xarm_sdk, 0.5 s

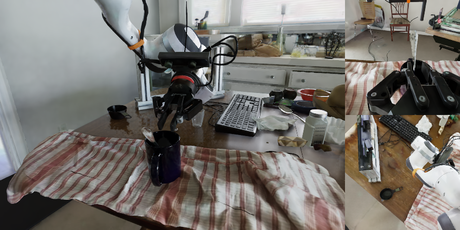R 522 -150 137, -75 -56 -35, -60 80 -1, 24. Camera 290 -533 337, 51 78 -37, 83 -56 -3
arm.set_servo_cartesian([522.3, -149.7, 137.2, -178.0, -69.2, -145.3])
arm.set_gripper_position(240)

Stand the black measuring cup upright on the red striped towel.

arm.set_servo_cartesian([548.2, -67.7, 146.4, -180.8, -59.3, -133.1])
arm.set_gripper_position(238)
